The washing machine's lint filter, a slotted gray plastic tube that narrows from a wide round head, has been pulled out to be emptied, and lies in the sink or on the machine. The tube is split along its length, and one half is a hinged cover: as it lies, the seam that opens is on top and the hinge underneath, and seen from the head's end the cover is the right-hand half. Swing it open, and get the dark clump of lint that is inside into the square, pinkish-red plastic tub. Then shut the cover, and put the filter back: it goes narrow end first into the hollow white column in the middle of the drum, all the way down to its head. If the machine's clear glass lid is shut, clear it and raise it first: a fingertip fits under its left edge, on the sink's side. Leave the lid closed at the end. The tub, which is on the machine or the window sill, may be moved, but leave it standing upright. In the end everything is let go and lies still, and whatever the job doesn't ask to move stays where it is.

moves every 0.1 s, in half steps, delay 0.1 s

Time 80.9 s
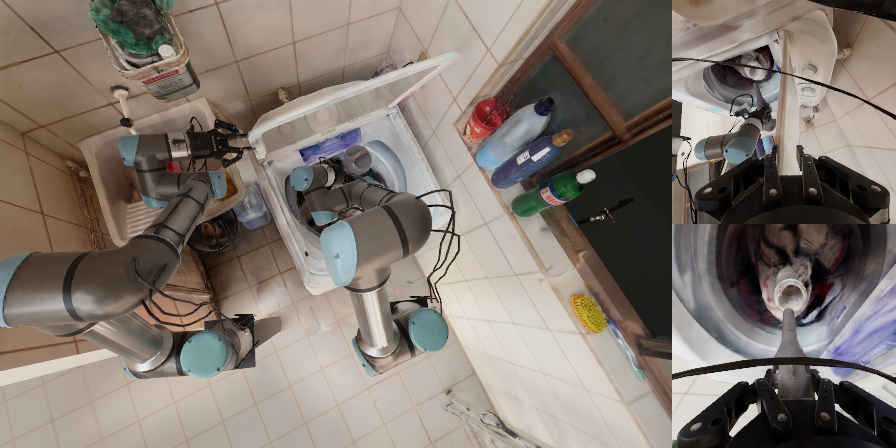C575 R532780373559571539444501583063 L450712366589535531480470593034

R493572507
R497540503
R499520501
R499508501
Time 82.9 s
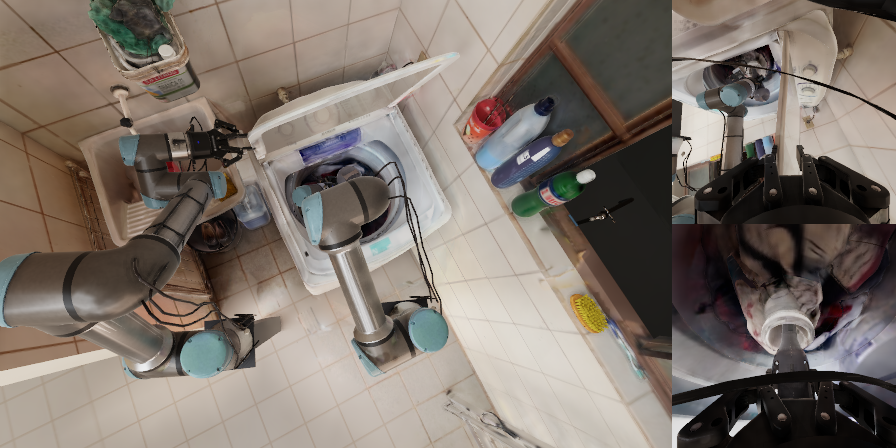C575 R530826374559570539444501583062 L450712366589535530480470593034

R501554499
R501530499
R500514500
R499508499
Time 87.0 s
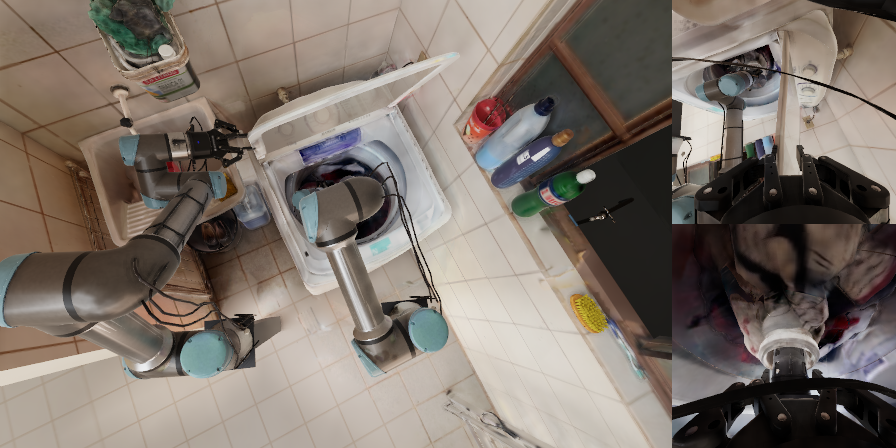C575 R528836373558572537444502583070 L450712366589535530480470593034

R467496479492500512500
R467496479492500512500
R466488477494500511500
R463482477495500510500
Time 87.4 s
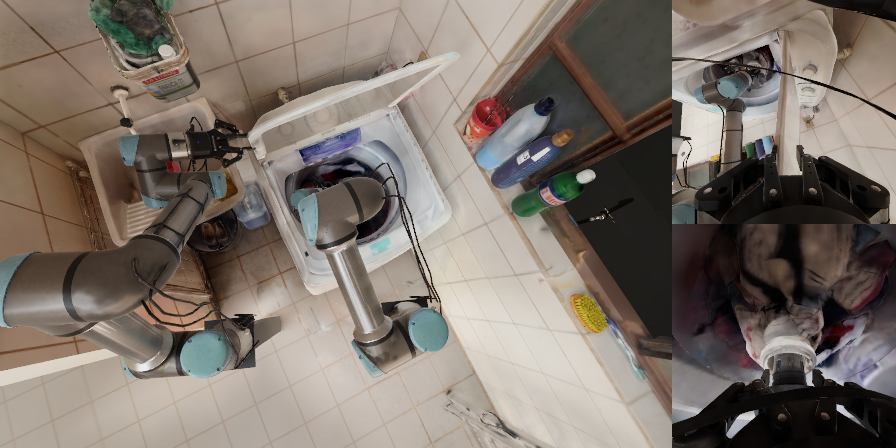C575 R525835370555576535444502583070 L450712366589535530480470593034

R459464472495500507509
R453448469497500506509
R462454475497500503509
R473464482499500501509
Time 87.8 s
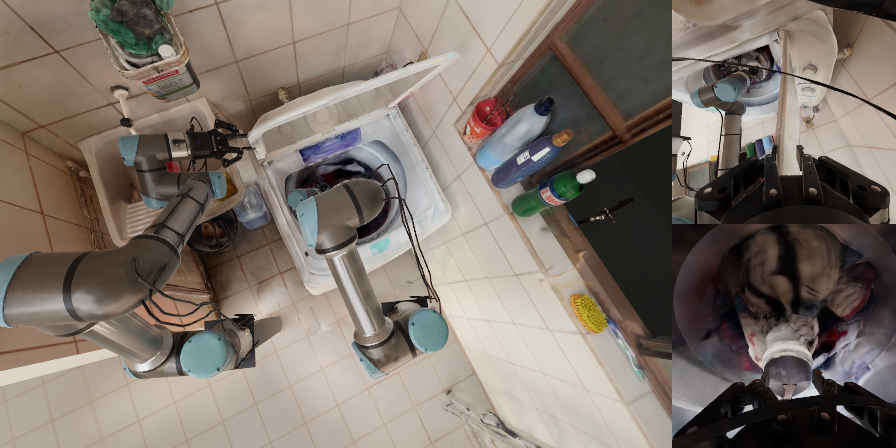C575 R520832368552578534444502583074 L450712366589535530480470593034

R485478489
R492488494
R496492496
R497496497
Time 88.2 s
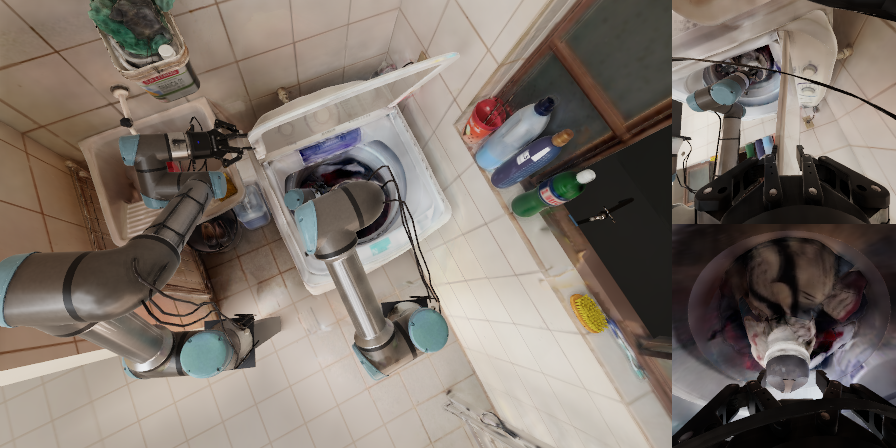C575 R518829366552579533444502583079 L450712366589535530480470593034

hold
hold
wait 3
R513446499
R526392498
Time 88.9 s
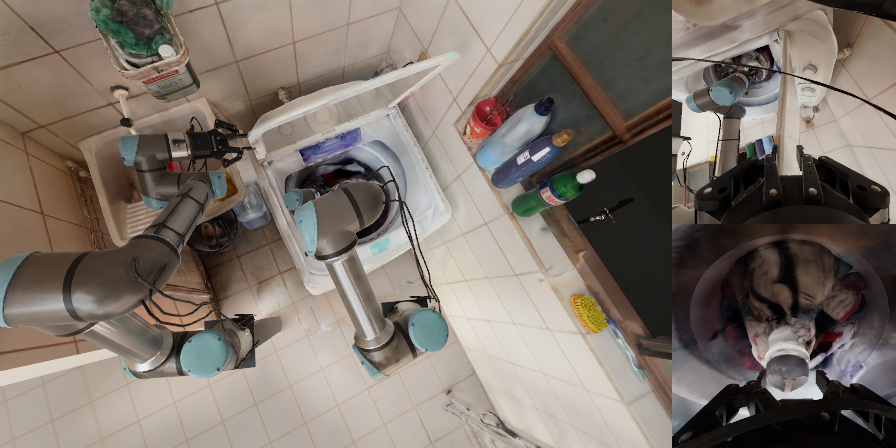C575 R517828366552579533444502583079 L450712366589535530480470593034

R537340496501500501500
R547308492
R562296479
R574294465
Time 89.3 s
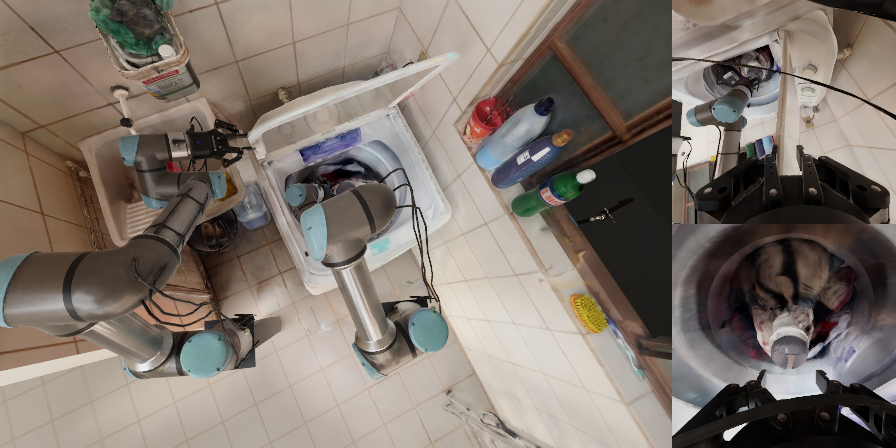C575 R521812365551579534444501583079 L450712366589535530480470593034

R595304444
R613314425501500501500
R626324407 L502502496500500500493
R640330395 L502502493500500500493
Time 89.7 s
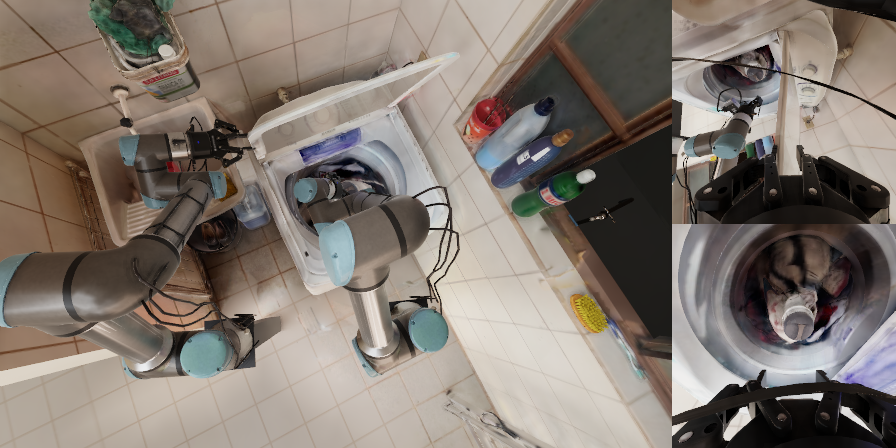C575 R531787360551579534444501583079 L450712366589535530480470593034

R646334387 L502504490500500500486
R649336384 L503504489501500499486
R649334384 L502502487501500499484
R647332388 L502502487501500499488
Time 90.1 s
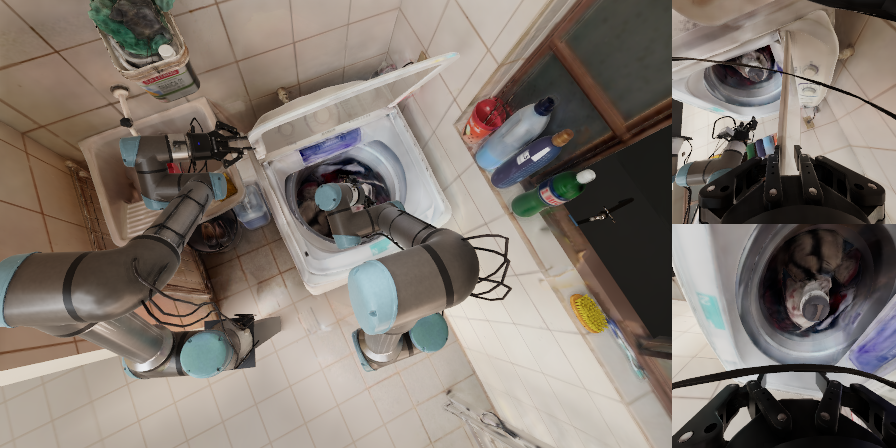C575 R548766347551579534444500583079 L450713366589535530480470593025

R644326397501498499500 L504502486503502500491
R639322406501496499500 L505502485504502502495
R634312419500494497500 L511506476508502503500
R629306431500492497500 L516510470512500508500
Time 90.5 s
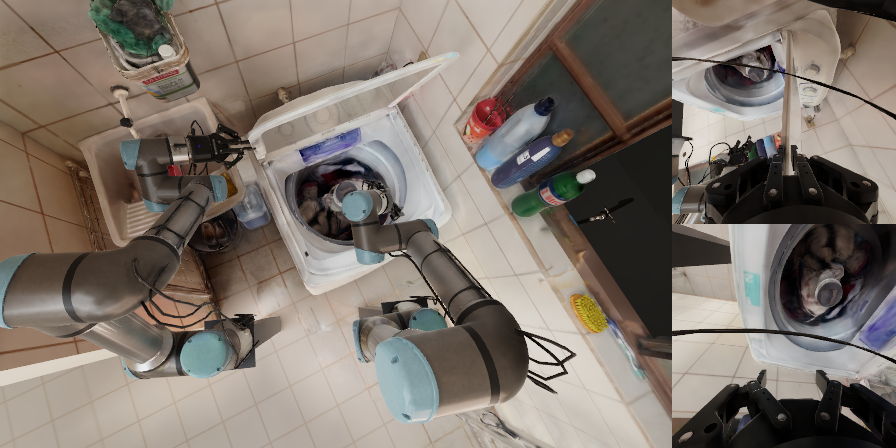C575 R566745335550579535444499583079 L451714364589534530480469593015

R625296444502490496500 L522518456519500509500
R623290454502488496500 L527524446524500511500
R619282462503488497500 L532534434528500513500
R618278466503488497500 L536540427530500516500
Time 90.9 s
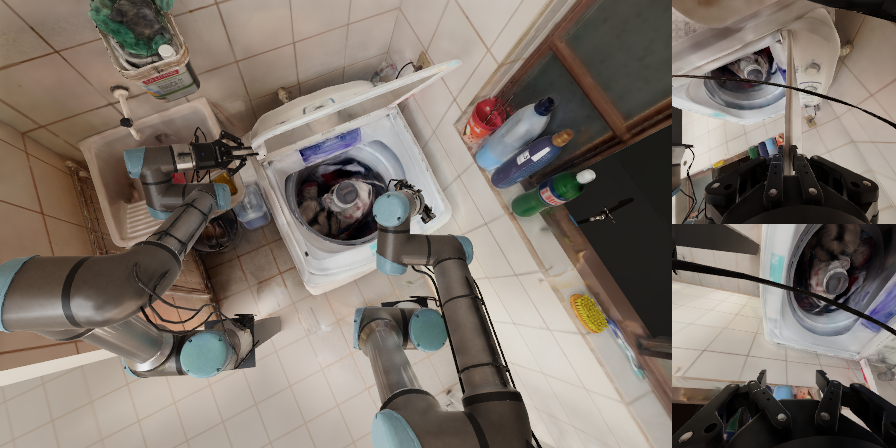C575 R581721328550578537440500580079 L453716359588535533481462591015

R618276469503488497500 L538546423533500516500
R616274470502488496500 L536548421535500517500
R589328476502490496500 L536552421536500516500
R559380482502492496500 L535556422537500517500
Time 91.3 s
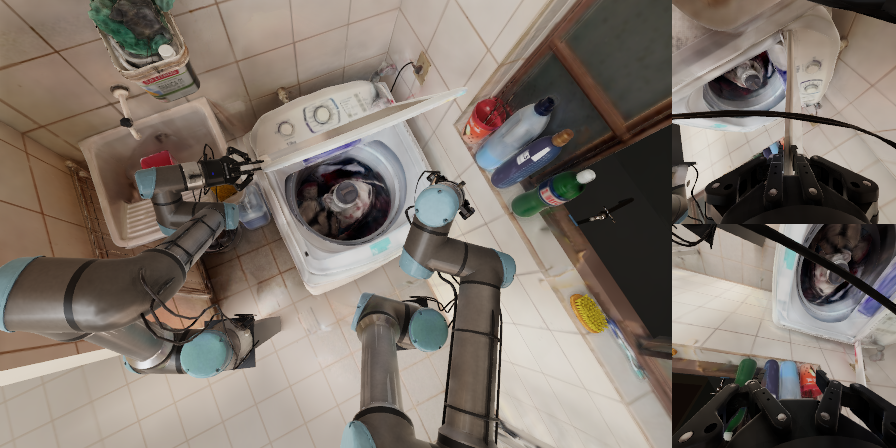C575 R595694325549578540436500577079 L457721350585537537484450585015

R533432489 L535560425537500517500
R516464494 L535564428537500517500
R509482498 L533568429535500517500
R504492499 L533570432535500517500
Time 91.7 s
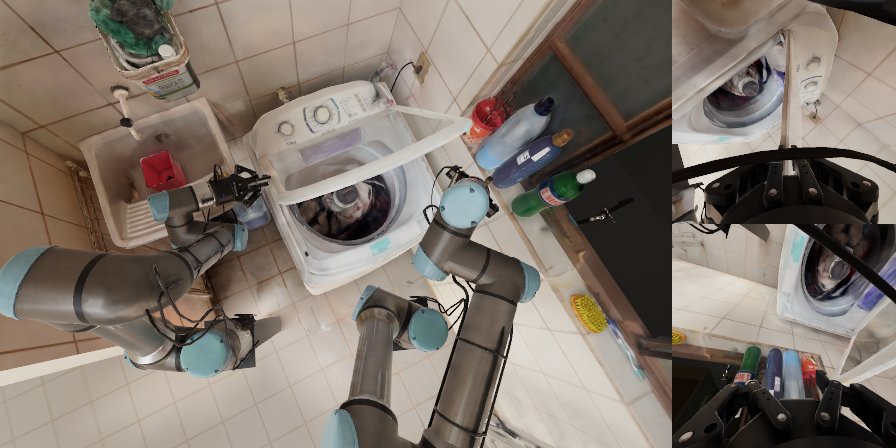C575 R601684323548577542434500575079 L462729341583536543489436576015

R503496500 L530572435535500517500
L530574438537500517500
L529578439537500517500
L527582440537500517500
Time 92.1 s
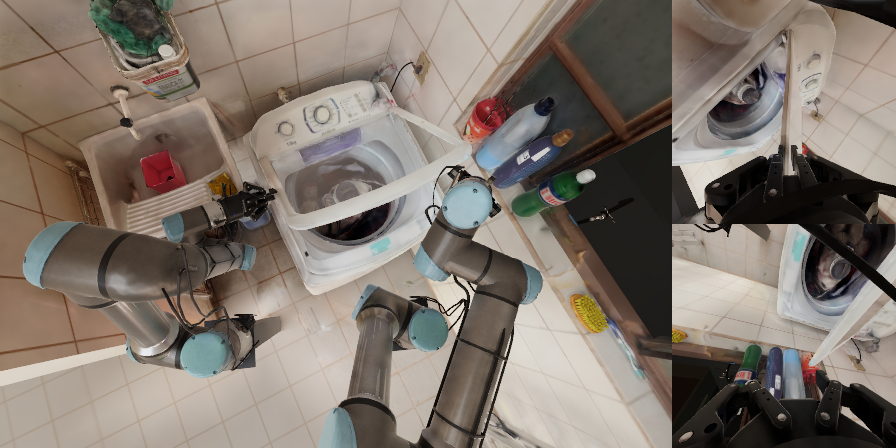C575 R601682323549576542434500575079 L465737334580536547493427568015

L527588443540500518500
L525594445542500519500
L524604446544500519500
L524612449546500521500
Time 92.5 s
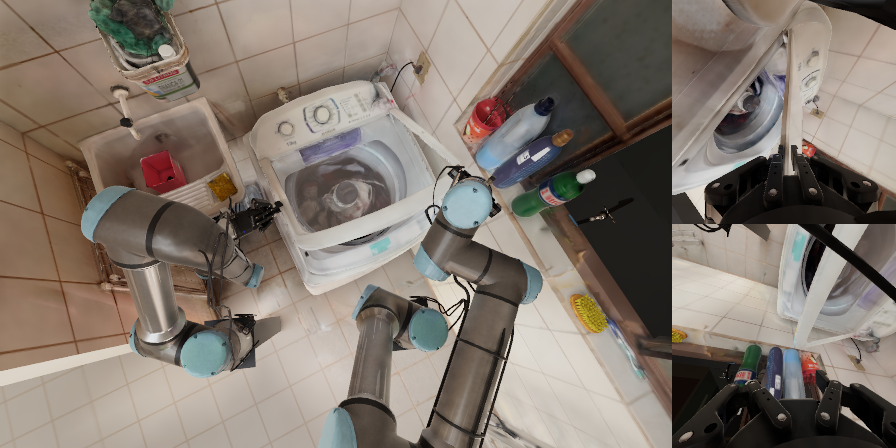C575 R601682323549576542434500575079 L469749327577534554500415553015

L521618454547500522500
L519620458547500522500
L514616465546500521500
L510612472543500518500
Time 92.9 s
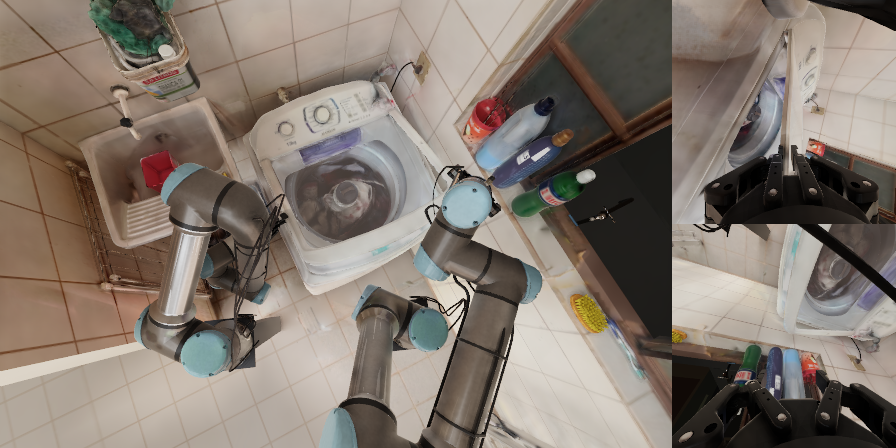C575 R601683323549576542434500575079 L472764322574530560509407537015

L507604478540500518500
L504598483536502516500
L503588489532500514500
L502580493531500513500
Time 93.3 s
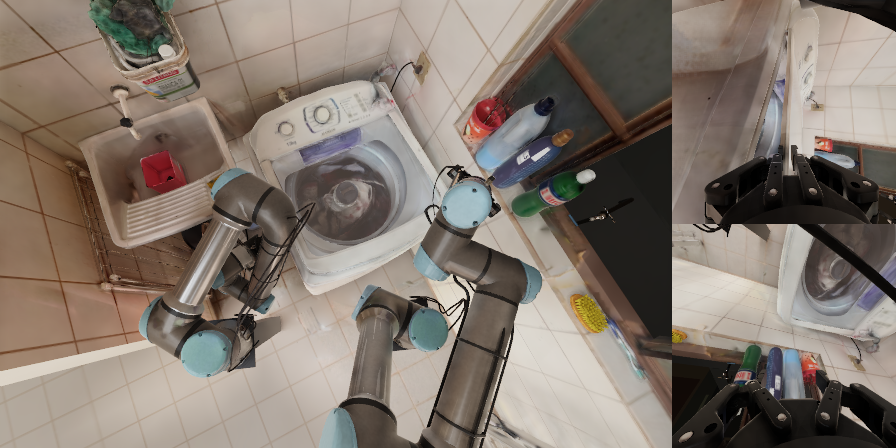C575 R601683323549576542434500575079 L473777319572526565516404521015

L502568496526500511500
L500560497522500510500
L499546499518502508500
L500534500514502506500
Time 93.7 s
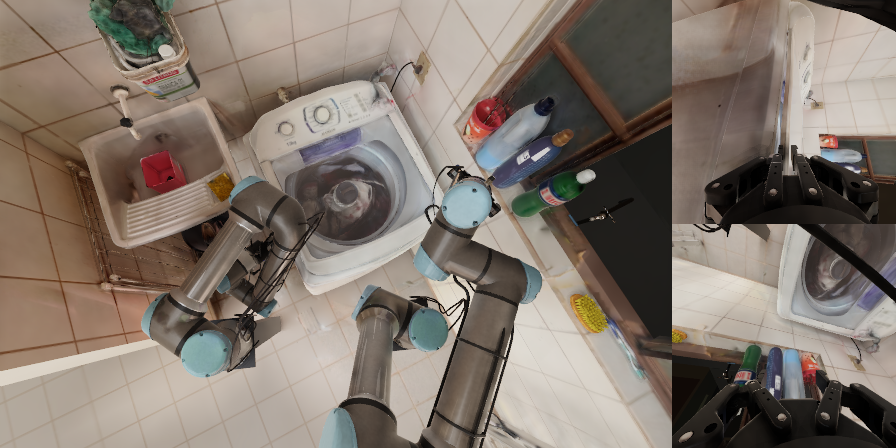C575 R601683323549576542434500575079 L473787319570523567521403510015

L486520496510498502500
L475508493507494502500
L461496495504490499500
L448486499501486499500
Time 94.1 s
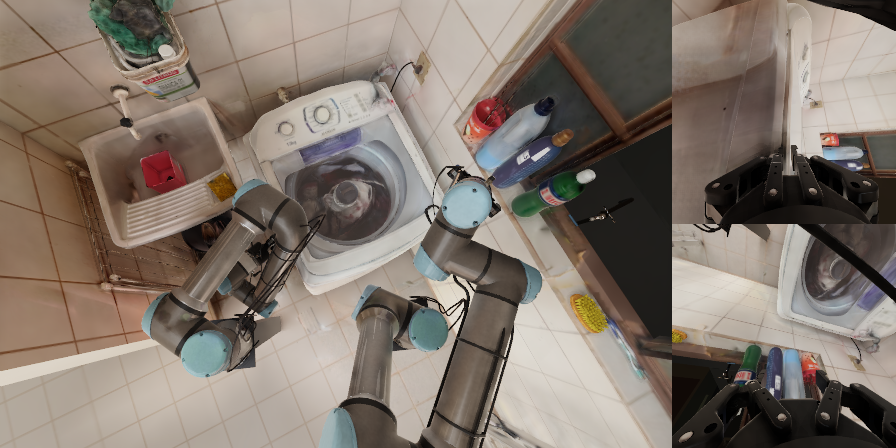C575 R601683323549576542434500575079 L472790318570521568523403506015

L444466507501486499510
L444448513501486499510
L454424520501490499538
L462404524501494499538
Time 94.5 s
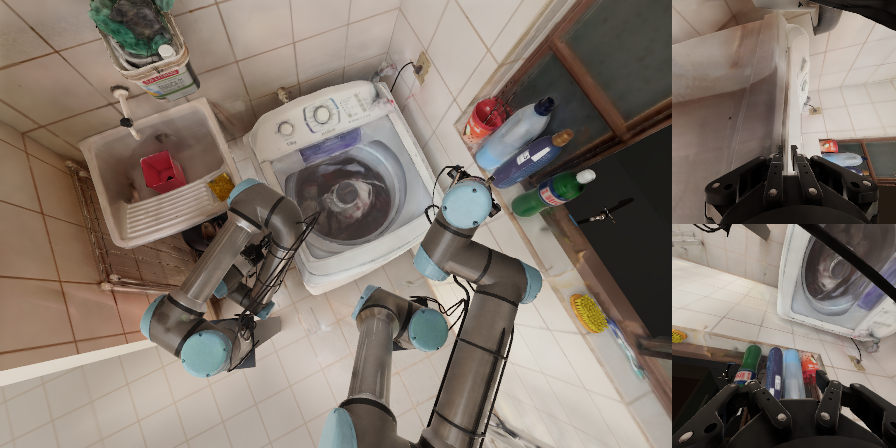C575 R601683323549576542434500575079 L465786319566520573522403506017

L475422520500496500534
L484444515500498500528
L491466508500500500521
L496482504500500500505
